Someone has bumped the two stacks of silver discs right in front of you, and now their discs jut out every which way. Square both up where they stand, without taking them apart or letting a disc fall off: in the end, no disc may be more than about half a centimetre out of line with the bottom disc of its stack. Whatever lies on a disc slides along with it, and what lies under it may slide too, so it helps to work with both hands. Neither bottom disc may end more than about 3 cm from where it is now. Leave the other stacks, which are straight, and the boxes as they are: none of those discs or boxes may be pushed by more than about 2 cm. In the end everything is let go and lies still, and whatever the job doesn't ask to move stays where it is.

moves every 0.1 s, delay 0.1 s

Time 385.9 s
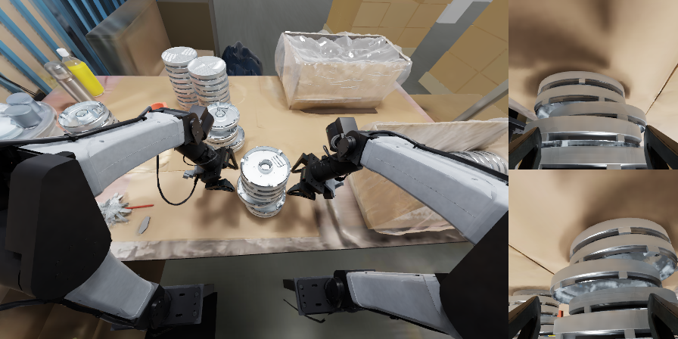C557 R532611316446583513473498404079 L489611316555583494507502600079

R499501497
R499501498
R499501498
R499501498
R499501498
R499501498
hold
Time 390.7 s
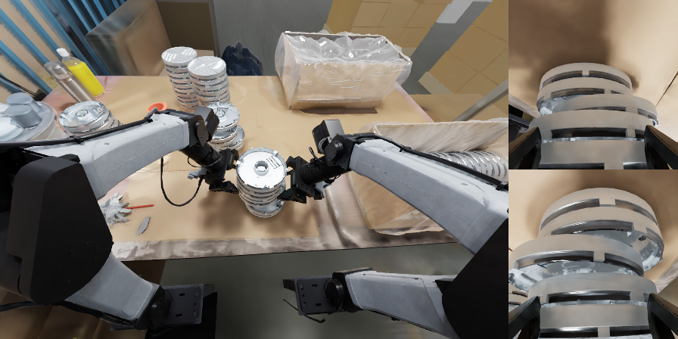C557 R522610312441580507487500401075 L492611315556582493512501599076

R487491500499498508483 L522488490497505491483
R488491501499499508486 L521488491497504490485
R486490500499498509492 L523487491497504490491
R484490500500497509500 L525487490497505489500
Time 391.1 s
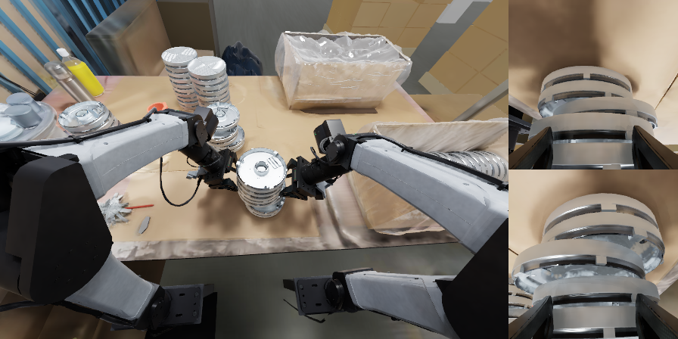C557 R524611312442581508486500401061 L491611315555583493511501599061

R492495500499499505500 L516491493498503493500
R499500501499500501500 L507496497499501498500
R508502504499503499500 L494498503499497499500
R517503507498507498500 L481500509499493501500
R518511508498506498521 L483509513499493501521
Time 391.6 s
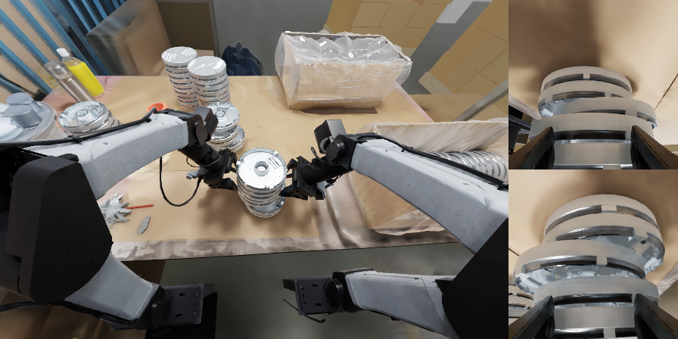C557 R525611313442581509484500401059 L490611316556583494509501600059

R518519508498504498521 L488518515499494501522
R509522504498501498510 L501522508498498501511
R503521498498498498500 L507524500495500501500
R500514497498498498500 L507517496495500501500
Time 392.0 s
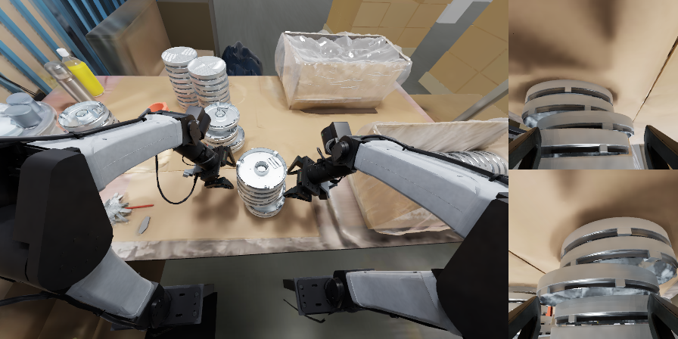C557 R529615315443581511480500402079 L487615320556583498505499600080

R500509498498498498500 L506511496496500501500
R501508499 L504506497497500501500
R501507499 L504503497
R501507499 L504503497
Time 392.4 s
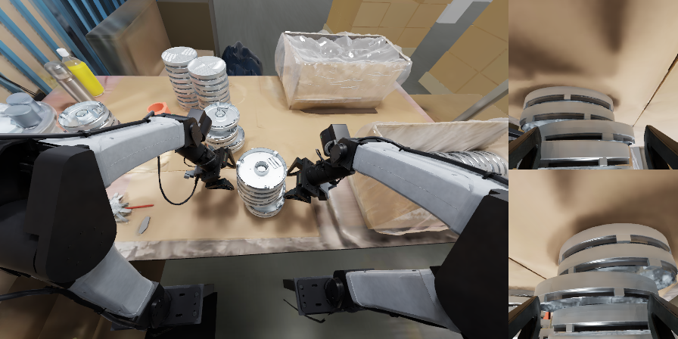C557 R529615315443581511481500402079 L487616320556583498505499600080

R501507499 L505503498
R501507499 L504503498
R501507499 L504503497
R501506499 L504503498
R501505499 L504503498
R501503500 L505503498
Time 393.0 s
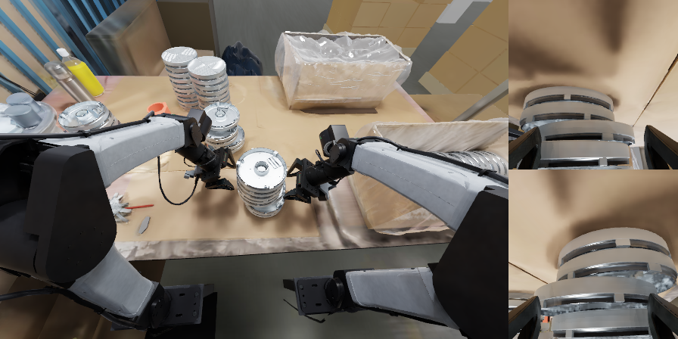C557 R529616315443582510481499402079 L487616320556583498505499600080

R500502500 L504503498
R500502500 L504503498
L505503498
L505503498
L504503498
L504503498
L504503498
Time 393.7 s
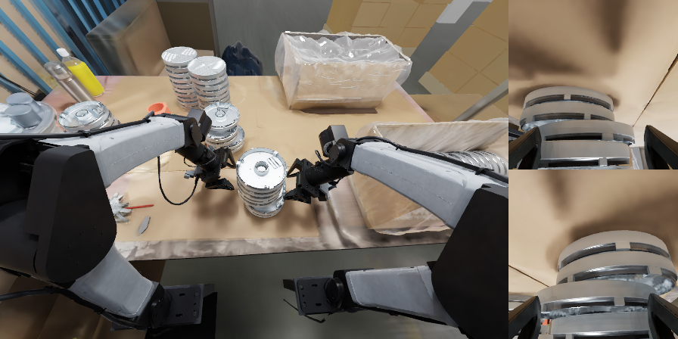C557 R529617314444582509481498402079 L487616320556583498505499600080

L505503498
L504503498
R498500499 L508503496498500503500
R496499499500498500500 L512503493498500505500
R495499498 L514503491498501505500
R495499498500498500500 L513502492499502504500
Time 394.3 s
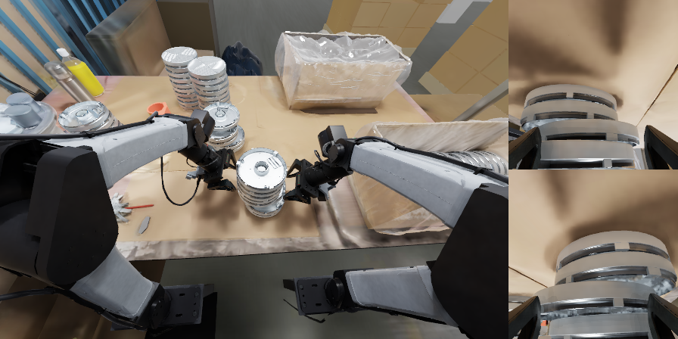C557 R528617314444582508483498402079 L490616318555583496506501600080

R495499498500498500500 L511502493500503503500
R495499498500498500500 L512501492500503502500
R495499498500498500500 L515500490500504501500
R494499498500497501500 L517499489499505500500
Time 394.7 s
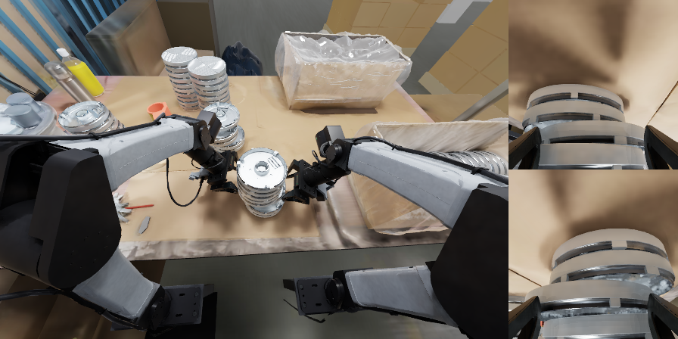C557 R527617314444583508484498401079 L492617317552585494509501600080

R487494498501496505500 L523494488499505496500
R480490497501495509500 L528490488498505491500
R474486497501494512500 L532486487498506488500
R469481496502492516500 L535482486497506485500
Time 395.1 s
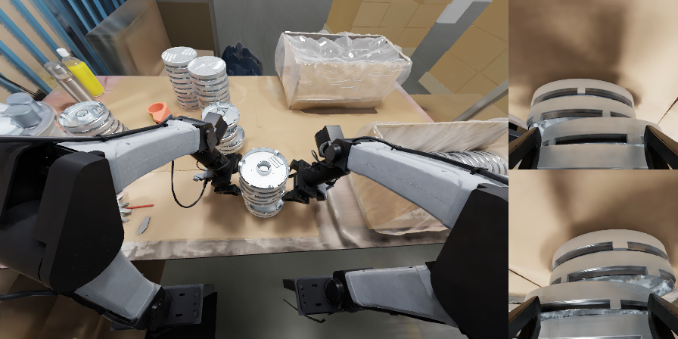C557 R527618314445583508485499401079 L495617315553585492512502599080

R470482496501493515500 L531483488497506486500
R471482496501493515500 L531483488498506486500
R473482496501494515489 L529483490498505486488
R475482497501495515489 L527483491497504486488
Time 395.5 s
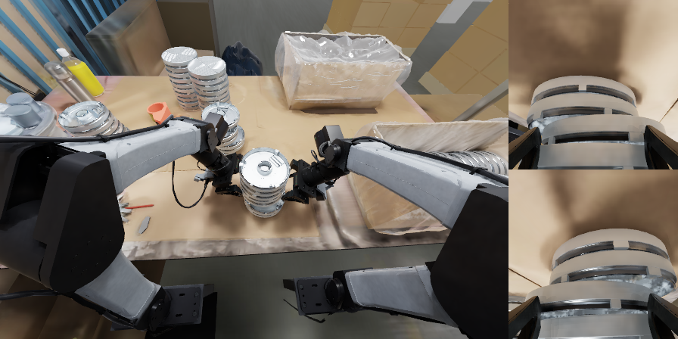C557 R527618314445583508485500401075 L495617315553585492512501599075

R476482497500495515481 L526483490497504487481
R477482497500496516486 L525483490497504486486
R477482498500497516481 L525483489496504486480
R478482499500498516486 L525483488496505486486
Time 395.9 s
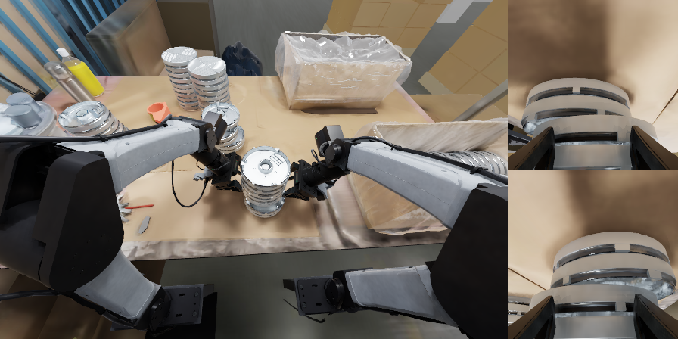C557 R528618314445583508486500401052 L494617317553585495510500600053

R478482500500498516480 L526483487496505486480
R479482501500498516486 L527484487496505486486
R492490502500501508493 L511491493498502494493
R506498504500504501500 L495499499499499501500
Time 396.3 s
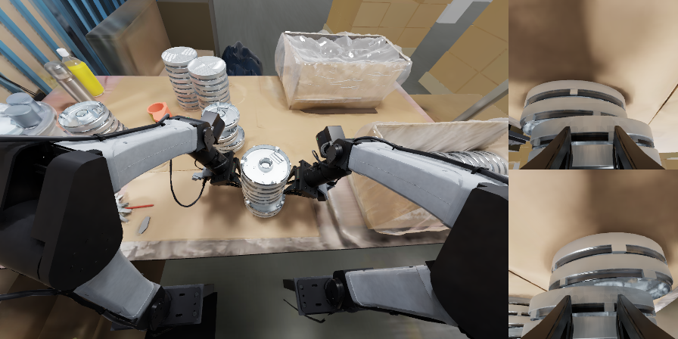C557 R528618313445583507485499401034 L493617317553585495508501600033

R505497504500504501540 L496499498499500501540
R502497503500503502540 L499499498499500500540
R502497503500503502526 L500498498500500500527
R502497503500502502508 L500498498500500500508
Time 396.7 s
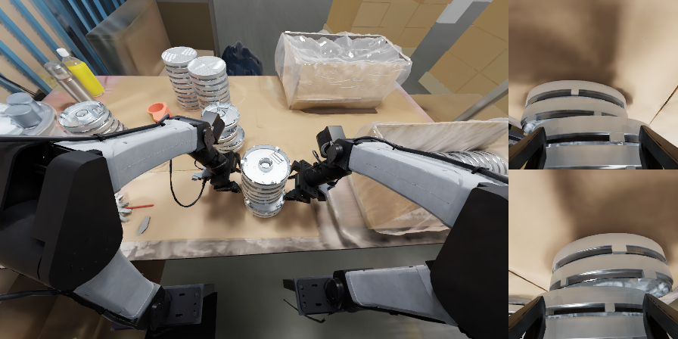C557 R528618314445583508485499401076 L493617317553585495508501600076

R501497503 L500499498
R501497503 L500499497
R501497503 L500498497
R501497503 L500498497
R490494499500499504500 L510496492499504498500
R479492496501495506500 L521494487499507496500
R471486496501494511500 L530488485499508491500
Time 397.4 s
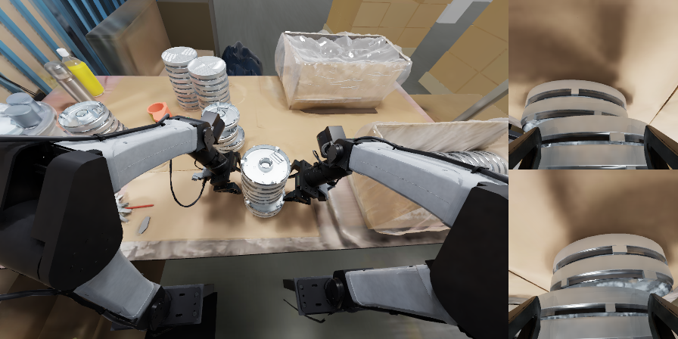C557 R527618313444582507486499401080 L494617317554584494509501600079

R468481497502493515500 L536484483498509487500
R475482499501495514489 L530484485497507487490
R478483500502496513489 L528484486497507488490
R479483499501496513483 L527485487497506488483
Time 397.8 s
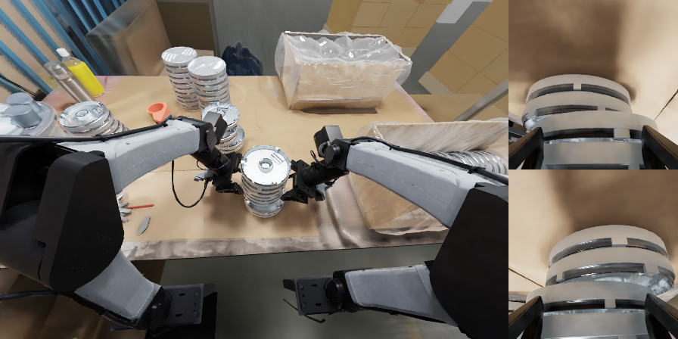C557 R526617314443582507486499401070 L495617316554584494510501600071

R480483499501497513488 L525485488498506488488
R479483499501497513493 L526485487498507488493
R477482498501496514500 L528485487498507488500
R486488499500498509500 L517491491499505493500
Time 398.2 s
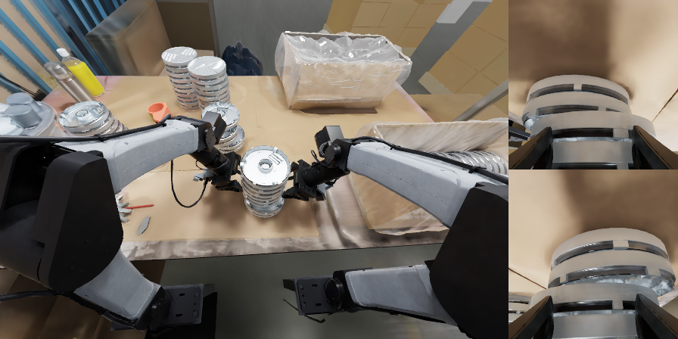C557 R527618314444582508485499401061 L494617316554584494509502600061

R495494500500500504500 L506497496500503498500
R509496504500505502500 L496499501500500500500
R522498508499509500500 L486501506500497502500
R524506506500510500521 L487510503500497500520
R521514502500509500521 L490518502500499499521
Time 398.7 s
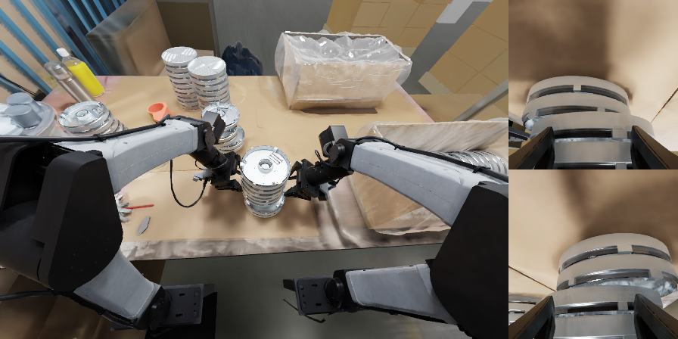C557 R532618316444582511479499402069 L493617317554584495507501600069

R509517495499504500510 L498520495499501499511
R500515490498501500500 L505517492498503498500
R497509493 L505513493497503499500
R498505495 L504509494497503499500
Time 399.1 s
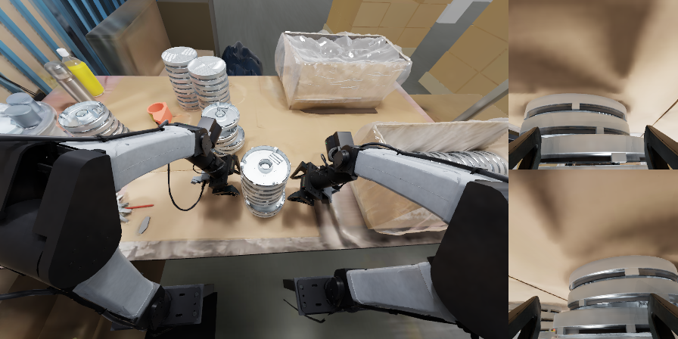C557 R534622315444582514476500403079 L492621317555583495507501600080

R499503496 L503505496
R499502497 L504502497500502499500
R499502496 L504502497
R499502497 L503502497
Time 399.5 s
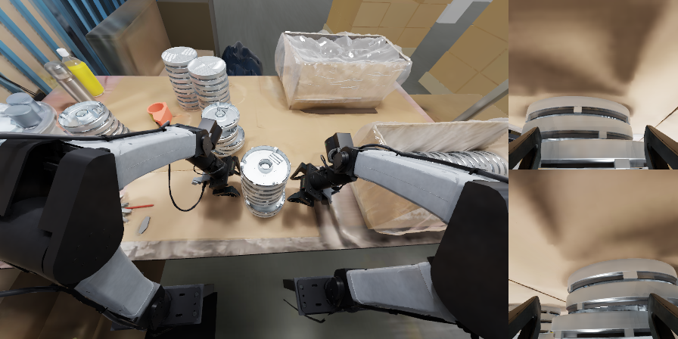C557 R534622315444582514476500403079 L492622316555583494508501600080

R499502497 L503502497
R499502497 L503502497
R499502497 L503502497
R499502497 L502502498
R499502497 L502502497
R499501498 L502502498
L502501498
L502501499
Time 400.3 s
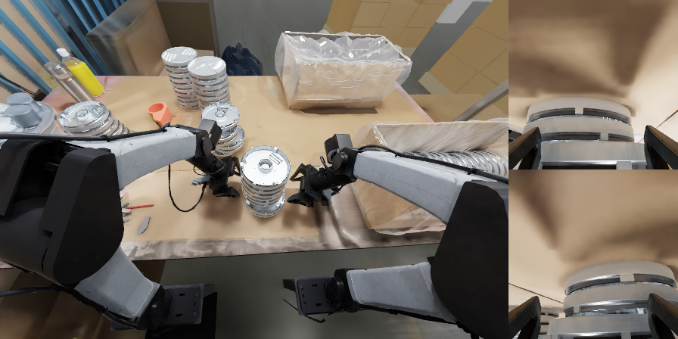C557 R534623314444582513476499403079 L492622316555583494508502600080

L502501499
L502501499
L502501499
L502501499
L502501499
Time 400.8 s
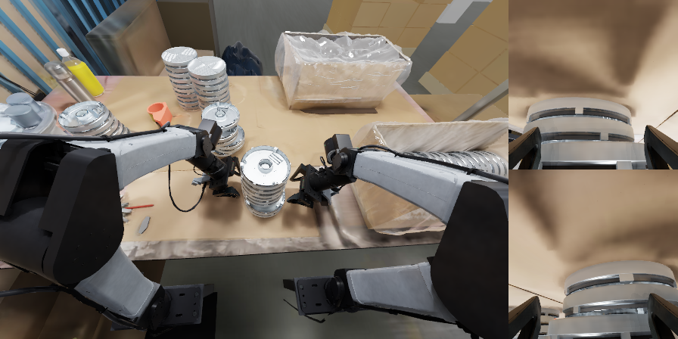C557 R533623314445582513476499403079 L492622316556583494509501600080

L502501499
L502501499
L502501499
L501501499
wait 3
R495499498500498501500 L502501498499500501500
R491499496500496501500 L504501496500501502500
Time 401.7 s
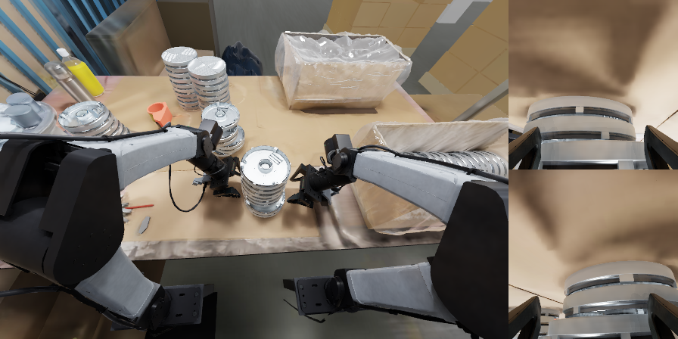C557 R533623314445582513476499403079 L493622316556583494509501600080

R487499495500494501500 L506501495
R486499494500494501500 L506501495500501502500
R485499494500494501500 L504501496500501502500
R482499493500493502500 L506500494
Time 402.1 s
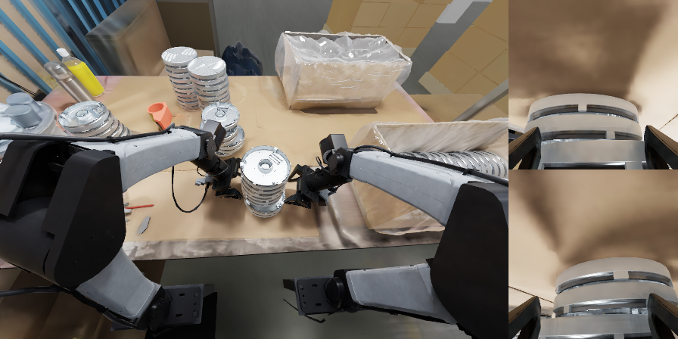C557 R531623313446583510480499402079 L494622315555583493512501599080

R476494493500492507500 L514495491498503497500
R471487495501492513500 L523490487497505492500
R467482496501492517500 L531485484497507488500
R463477497502491521500 L537480481496508484500
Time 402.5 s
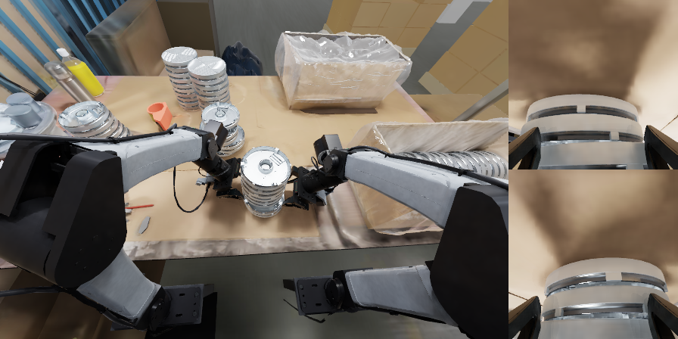C557 R528624311446584508485500401079 L495622315554584493512500599080

R465477498501492520500 L535480483496508484500
R466478497501493520500 L534481483496507485500
R468478499500495520489 L533481484496507485488
R470478499500496520489 L531481485495506485488
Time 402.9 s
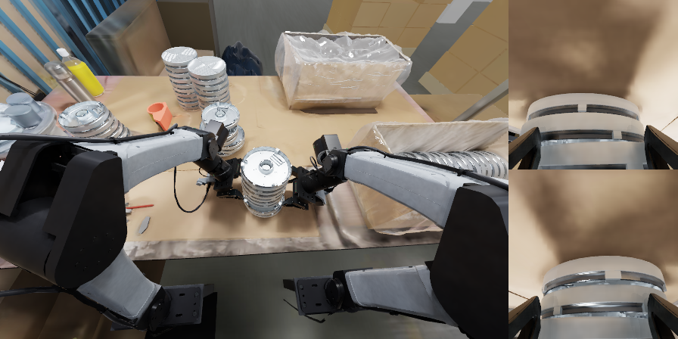C557 R528624311446584507487500401075 L495623314554584493513500599076

R472478501500497520482 L530481487496505485481
R474477504501497519487 L529481490496504484487
R474477505501498519481 L528481491497504484481
R475477506502498519486 L527481492497503485486
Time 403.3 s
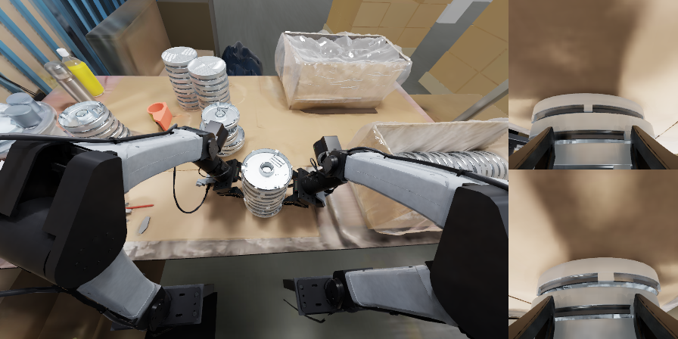C557 R528624310445583506486498401052 L495623314554584492512502599052

R476477507502498519481 L528479491497504483481
R477477506502498518487 L528478492497504483486
R491487506501501510493 L511487498498500491492
R505497506500503502500 L493497505500497500500
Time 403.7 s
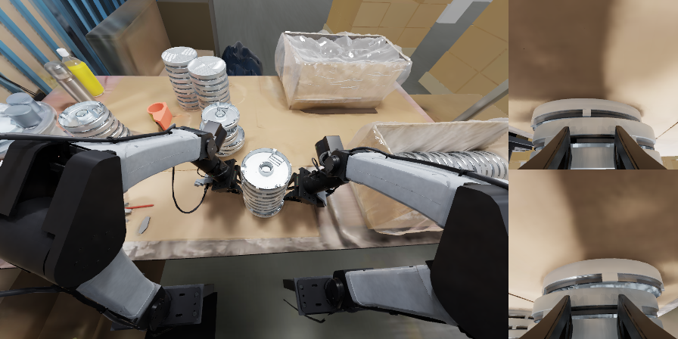C557 R529624311445583508484499401035 L494623314553584492512502599035

R504496506500503502540 L494496505500497500540
R501496506500502502540 L496496504500498499540
R501496506500502502525 L497496504500498499526
R501496506501502502507 L497496504500498500507
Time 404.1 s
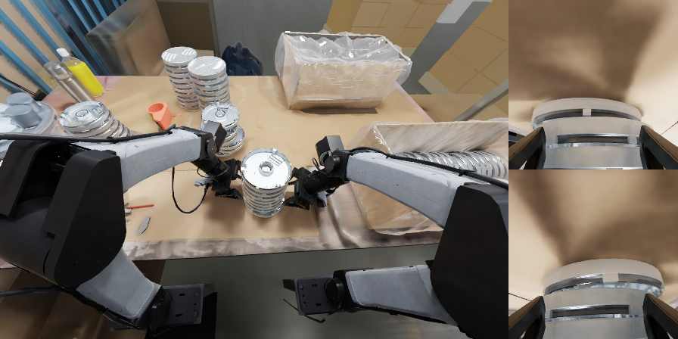C557 R529624311445583508483498401076 L494623314554584492512502599077

R501496506 L497497504
R501496505 L496497504
R501496504 L496497504
R501496505 L496497504
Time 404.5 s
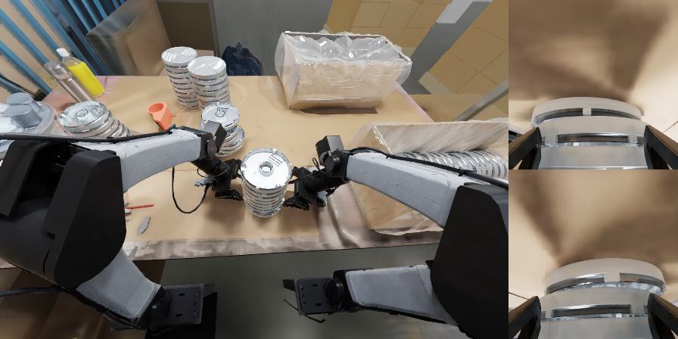C557 R529624311445583509483499402079 L494623314554584492512502599079

R489493501501497505500 L508494498500501497500
R478490498501493507500 L519491493500504495500
R470484499502492513500 L529485489499506489500
R466477500503492517500 L536479487498508485500
R473478502502494516490 L532480489498507485490
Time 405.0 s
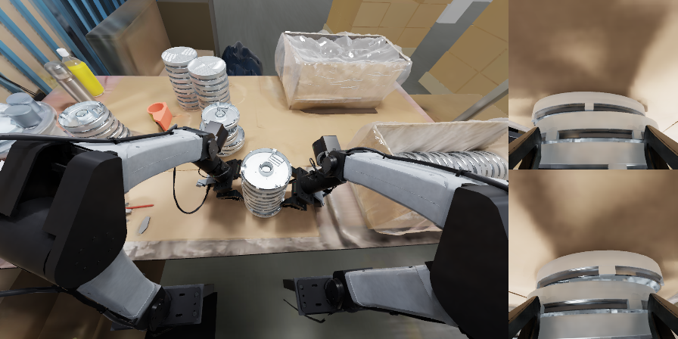C557 R526623311443582507485498401079 L496622313555583491512502599079

R476479502502494516490 L529480490499506486490
R477480503503495516481 L528480490498506486483
R478479504503495516485 L526481489497506486488
R500500500500500500492 L500500500500500500493
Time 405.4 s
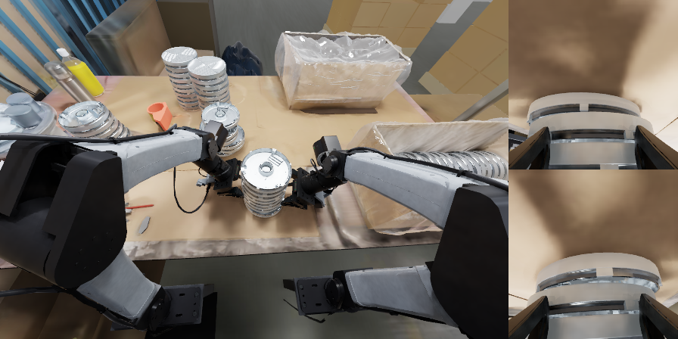C557 R528624310444583506483496402061 L496622314555583492511502599061

R500500500
hold
R498499501 L502499499
R498499501 L502499499
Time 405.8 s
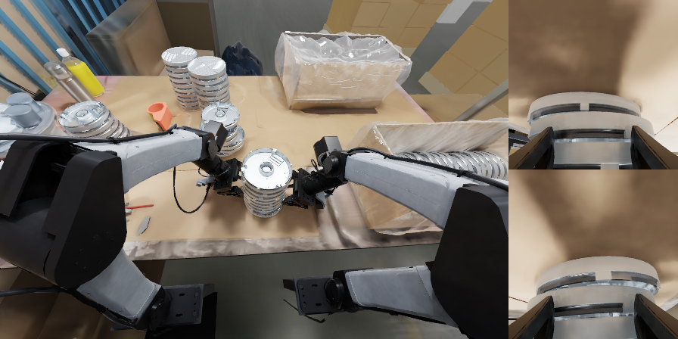C557 R528624310445583507483496402059 L495622314555583492511502599059

R498499501 L502499499
R498499501
R498499501 L502499499
R498499500 L502499499
R502499502500501501500 L498499501500499499500
R506499504500503501500 L495499503500498499500
R509499505500504501500 L492499505500497499500
R511499506500505501500 L489499507500496499500
R509499504500504501500 L491500506500497499500
R506499502 L491500505500497500500
R503499501 L492500505
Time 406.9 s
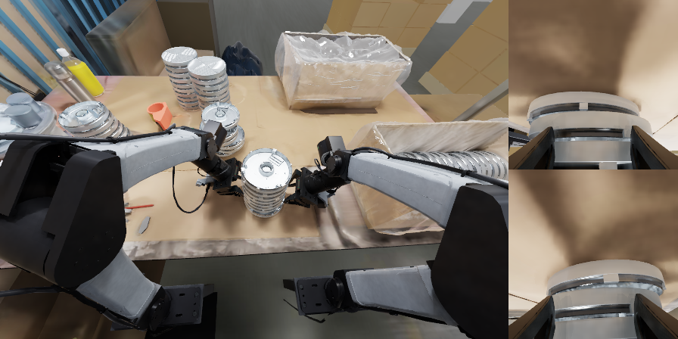C557 R530624311445583509480497402059 L495622315556582493511502599059

R503499501 L493500505
R502499501 L493500505
R503499501 L492500505
R503499501 L492500505
R502499501 L493500505
R502499501 L493500505
R502499500 L492500505
R502499500 L493500505
R502499500 L492500505
R502499501 L492500505
R502499501 L493500504
R502499500 L494500504
R502499500 L494500504
R502499500 L494500504
R502499500 L494500504
R502499500 L494500504
R502499500 L494500503
L495500503
L497500502
L497500502
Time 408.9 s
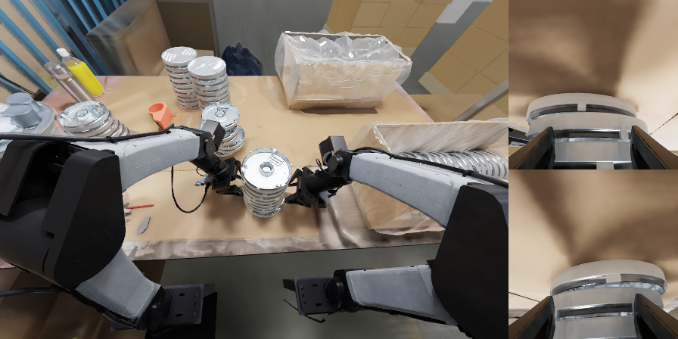C557 R531623312444582510479497402059 L494622315556582493510502600059

L498500501
L497500501
L497500501
L498500501
L498500501
L497500501
L497500501
L497500501
R502500501 L498500501
R505500502500502500500 L498500501
R506500503 L498500501
R504500502 L498500501
L498500501
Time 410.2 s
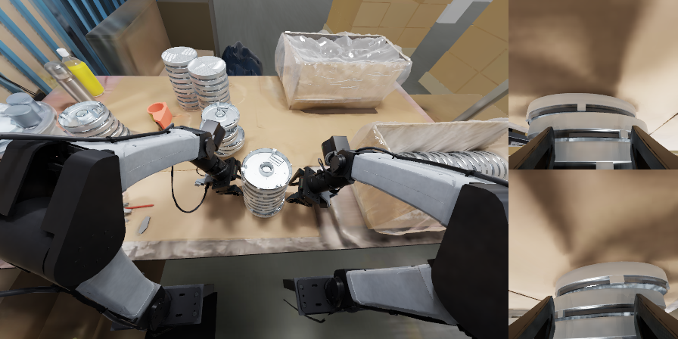C557 R532623312444582511477497403059 L494622315556582493509502600059

L498500501
L498500501
hold
R504500502500503500500 L495500502500499500500
R508500504500504500500 L492500504500498500500
R506507502500502497511 L493508503500499503511
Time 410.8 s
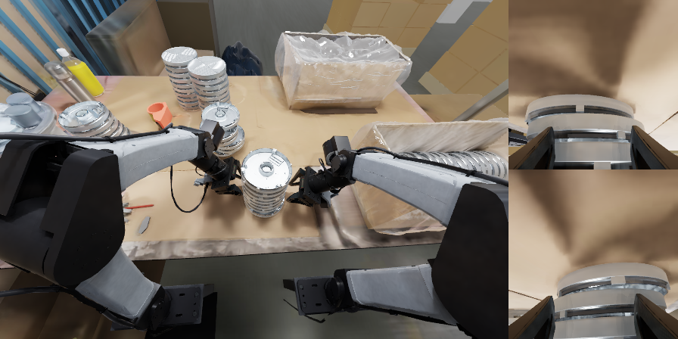C557 R534623313444582512475497403059 L493622316556583494507502600059

R502513500500499495511 L497517499501501506511
R496516497500496494506 L503519495500503506506
R494518494499495493500 L506520490499504506500
R495517492498495494500 L507515491498503504500
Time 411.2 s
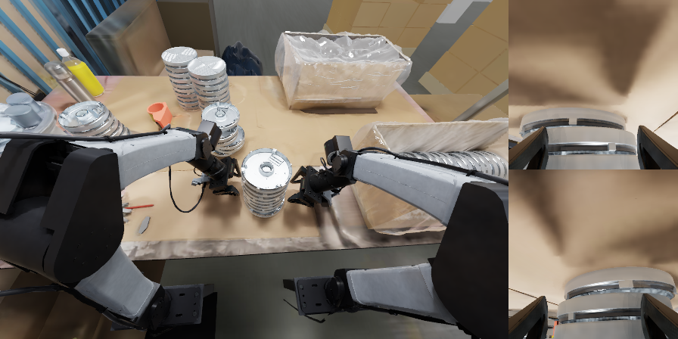C557 R533625313446583512477500403069 L491625317553585497507499600069

R498514494498497496500 L507511492498503503500
R501511496498499496500 L505509494498502502500
R501510497498499497500 L505508494498502502500
R501510496498499497500 L505508494498502502500
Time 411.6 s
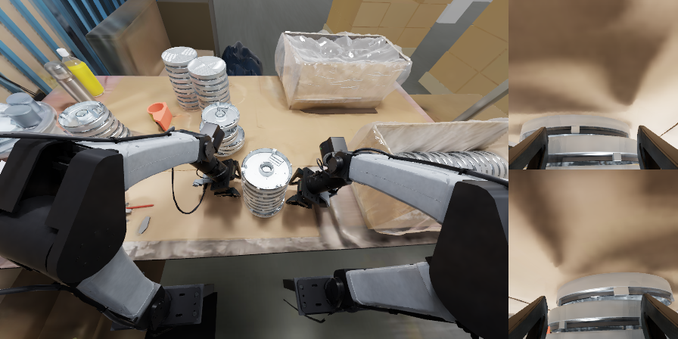C557 R533626313447584511479500402069 L492626317552586497507499600069

R500510497498499497500 L505508494497502502500
R500509497498499497500 L505507494497502501500
R500509497498499497500 L505507494498502501500
R500509497499499497500 L505506494498502501500
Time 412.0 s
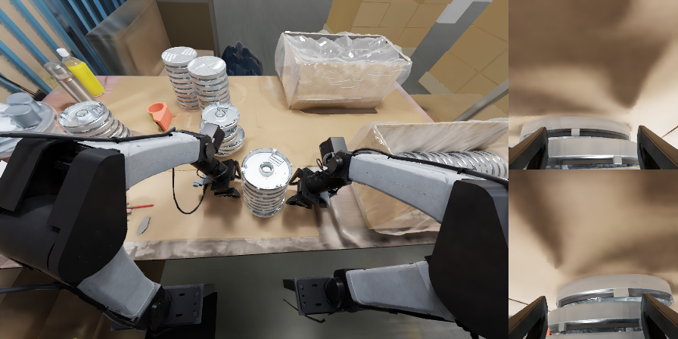C557 R533626313447584511479499402069 L492626317551586497507500600069

R500509497499499497500 L505506494498502501500
R500509497498499497500 L505506494498502501500
R500509497498499497500 L505506494498502501500
R500509497499499497500 L505506494498502501500
R500508497499499497500 L505506494498503501500
R500508497499499497500 L504505495
R500508497 L502504497
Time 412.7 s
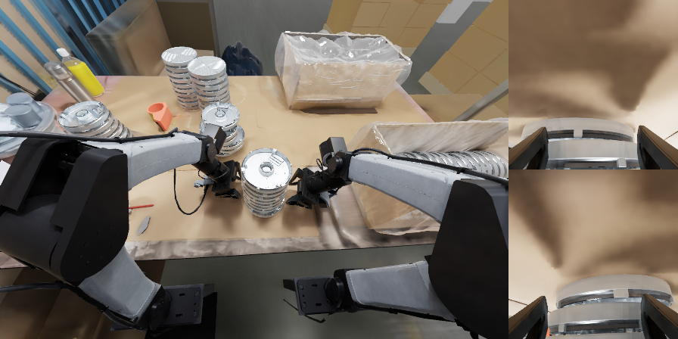C557 R533626313447584511479499402069 L493627316551586495508501600069

R500508497 L501502498
R500508497 L501502498
R501508497 L501502498
R501506498 L501502498
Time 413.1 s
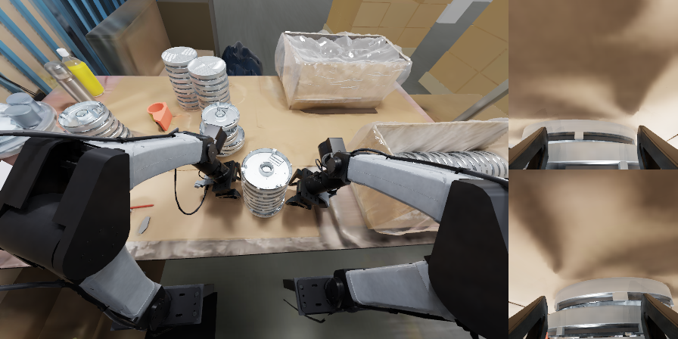C557 R533627312449585510479500402069 L493628316551586495508501600069

R500504498 L501501498
R500502499
R500502499
hold
R495501498499499500500 L505500498500502500500
R490501496499497499500 L508500496500503499500
